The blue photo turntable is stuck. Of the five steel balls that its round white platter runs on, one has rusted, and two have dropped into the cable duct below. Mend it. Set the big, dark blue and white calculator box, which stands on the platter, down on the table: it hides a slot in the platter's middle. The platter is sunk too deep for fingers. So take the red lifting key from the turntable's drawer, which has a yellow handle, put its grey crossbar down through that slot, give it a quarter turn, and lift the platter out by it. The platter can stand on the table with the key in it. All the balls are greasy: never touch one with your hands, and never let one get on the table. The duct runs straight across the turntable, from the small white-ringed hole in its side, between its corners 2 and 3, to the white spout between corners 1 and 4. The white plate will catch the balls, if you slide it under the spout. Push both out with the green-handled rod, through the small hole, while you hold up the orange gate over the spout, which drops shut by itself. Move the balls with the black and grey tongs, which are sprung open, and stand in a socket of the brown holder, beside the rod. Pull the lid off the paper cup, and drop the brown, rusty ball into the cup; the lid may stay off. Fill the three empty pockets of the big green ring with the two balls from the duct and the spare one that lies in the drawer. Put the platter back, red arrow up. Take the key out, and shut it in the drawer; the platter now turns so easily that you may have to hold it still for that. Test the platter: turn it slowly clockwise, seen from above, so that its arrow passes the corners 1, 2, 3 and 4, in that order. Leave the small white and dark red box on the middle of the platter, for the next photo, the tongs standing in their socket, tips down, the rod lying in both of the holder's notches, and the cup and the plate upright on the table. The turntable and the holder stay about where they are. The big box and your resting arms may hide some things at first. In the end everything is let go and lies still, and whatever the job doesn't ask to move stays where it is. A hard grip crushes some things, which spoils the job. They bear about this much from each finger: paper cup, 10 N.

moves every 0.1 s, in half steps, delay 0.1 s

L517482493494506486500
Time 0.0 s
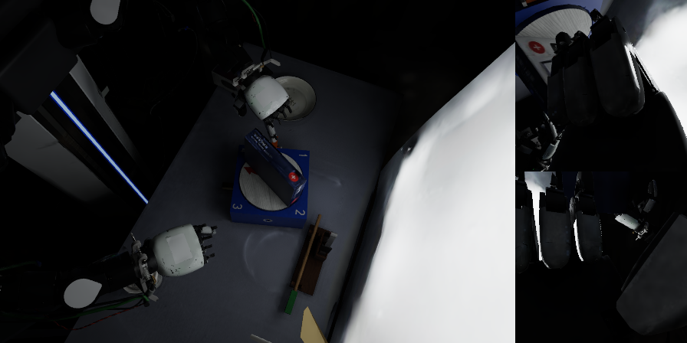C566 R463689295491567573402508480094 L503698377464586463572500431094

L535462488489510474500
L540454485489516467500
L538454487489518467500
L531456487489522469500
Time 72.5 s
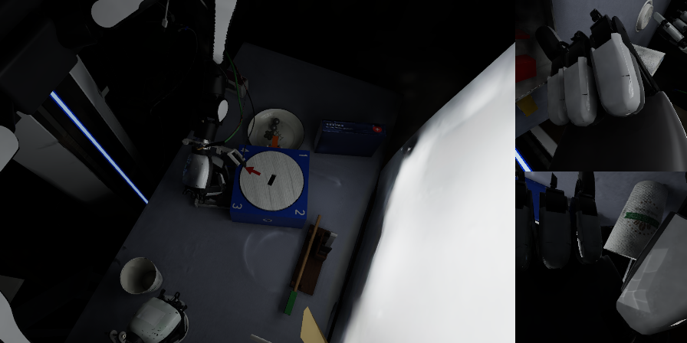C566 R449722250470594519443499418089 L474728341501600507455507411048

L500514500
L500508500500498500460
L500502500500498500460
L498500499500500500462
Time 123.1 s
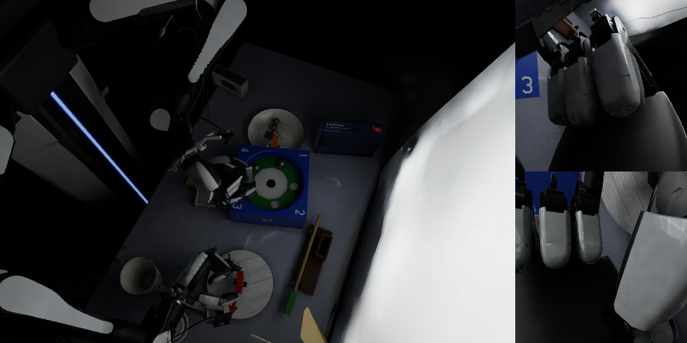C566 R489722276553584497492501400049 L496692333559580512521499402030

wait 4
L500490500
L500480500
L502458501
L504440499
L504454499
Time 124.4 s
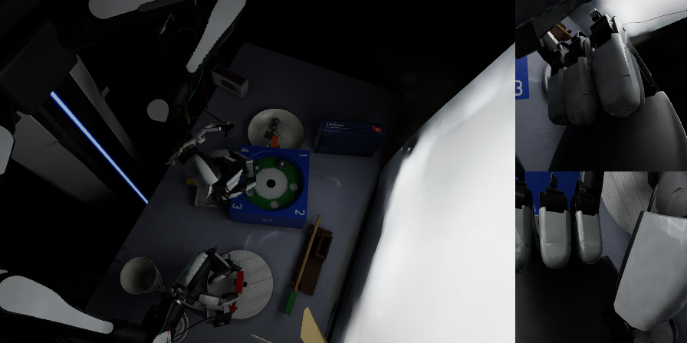C566 R489722276553584497492501400049 L496684333558580512522499402030

hold
L482484484500508500490
L464470468502518501490
L448470452499526502490
L439482446499530504490
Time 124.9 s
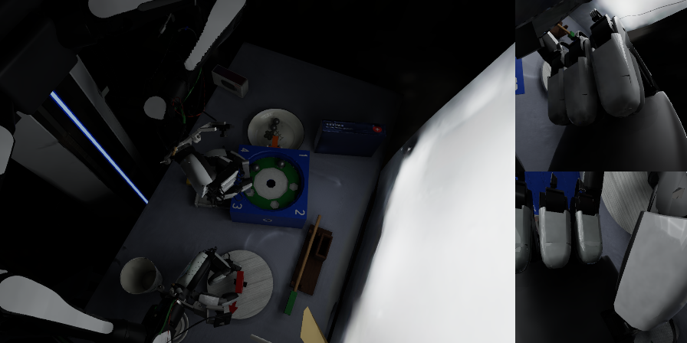C566 R489722276553584497492501400049 L493681331560580510516500401030

L444494451501526504490
L446494452499524502490
L443490449499526502490
L444490451499526502490
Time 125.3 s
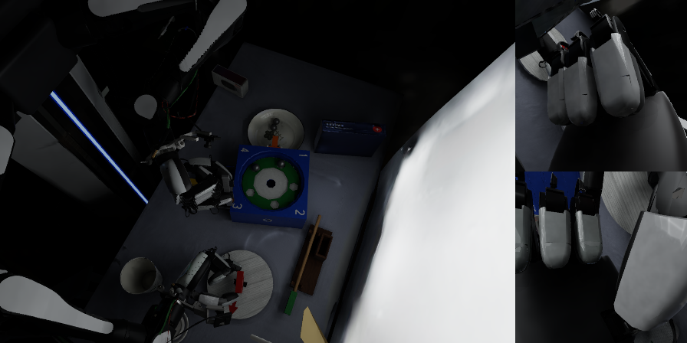C566 R489722276553584497492501400049 L483679321559581500498501400030

L440490450499526502490
L439492447499528502490
L441492448499526502490
L441492448498526499490
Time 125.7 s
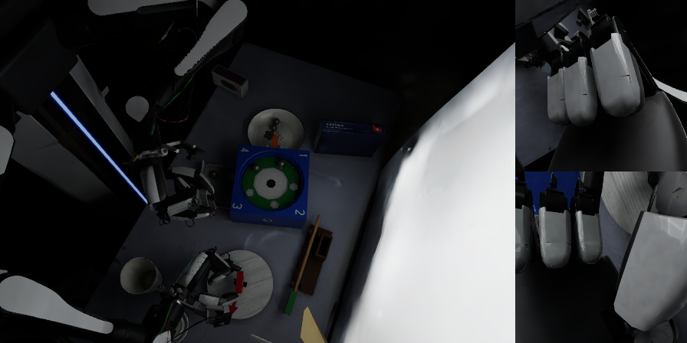C566 R489722276553584497492501400049 L472678312557581490481501402030

L441492448498526499490
L442492451500526500490
L440490450497524501490
L439490447497524501490
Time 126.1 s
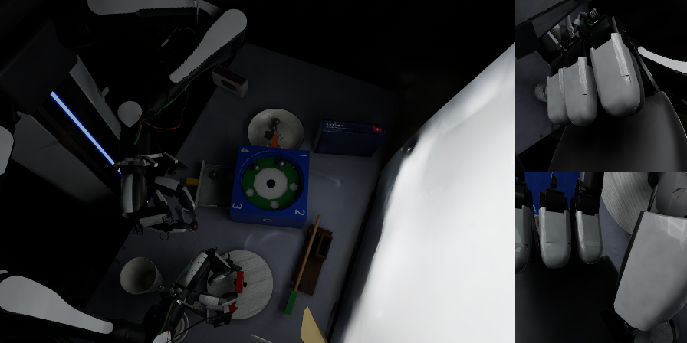C566 R489722276553584497492501400049 L461677304555581481465502406030

L439492447498524499490
L439492447498524499490
L439492447496524499490
L440492450496524499490
